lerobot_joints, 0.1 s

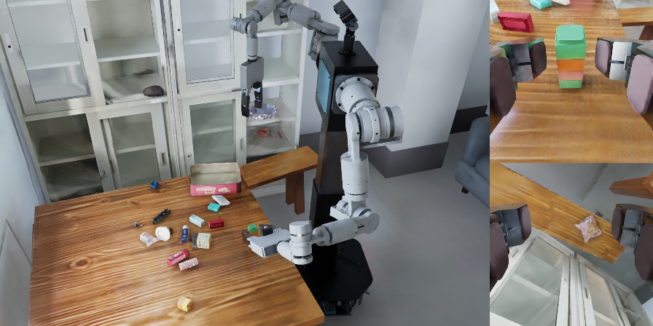R joints 9 33 157 106 -90 75 -93, 354 -439 231, 0 -1 -100, 65 76 -1, 101. L joints -81 -81 58 -104 -75 102 83, 388 322 61, 31 -82 -48, -94 -35 -2, 62. Torso joints 362. Base. Camera 488 1724 1367, -4 -82 -56, -100 4 0
{"right_j1.pos": 9.2, "right_j2.pos": 32.9, "right_j3.pos": 157.2, "right_j4.pos": 106.3, "right_j5.pos": -89.6, "right_j6.pos": 74.8, "right_j7.pos": -93.0, "right_grip.pos": 100, "left_j1.pos": -81.1, "left_j2.pos": -81.5, "left_j3.pos": 58.3, "left_j4.pos": -104.1, "left_j5.pos": -74.8, "left_j6.pos": 102.3, "left_j7.pos": 83.5, "left_grip.pos": 61, "t1.pos": 361.9, "forward.pos": 0.0, "left.pos": 0.0, "turn_left.pos": 0.0}

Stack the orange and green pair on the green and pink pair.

{"right_j1.pos": 9.2, "right_j2.pos": 32.9, "right_j3.pos": 157.2, "right_j4.pos": 106.3, "right_j5.pos": -89.6, "right_j6.pos": 74.8, "right_j7.pos": -93.0, "right_grip.pos": 100, "left_j1.pos": -81.1, "left_j2.pos": -80.8, "left_j3.pos": 57.5, "left_j4.pos": -103.6, "left_j5.pos": -75.7, "left_j6.pos": 102.9, "left_j7.pos": 83.6, "left_grip.pos": 74, "t1.pos": 361.9, "forward.pos": 0.0, "left.pos": 0.0, "turn_left.pos": 0.0}
